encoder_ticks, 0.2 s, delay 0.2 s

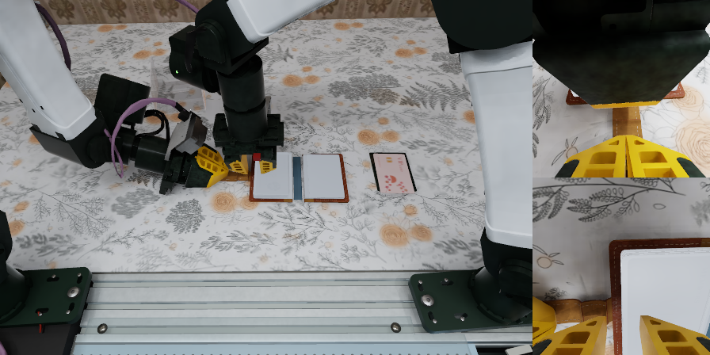R joints 52 119 83 -56 2 57, 213 -2 27, 0 -5 -100, -3 -100 5, 22. L joints -28 114 25 43 59 45, 216 53 13, -3 -93 -37, -100 5 -4, 0. Camera -161 -33 457, 63 2 -77, 0 -100 -2
2634,3398,2988,1412,2075,2701,22,1733,3343,2329,2542,2720,2556,0

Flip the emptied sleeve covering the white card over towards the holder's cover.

2634,3398,2988,1412,2075,2701,11,1733,3341,2320,2508,2704,2553,0
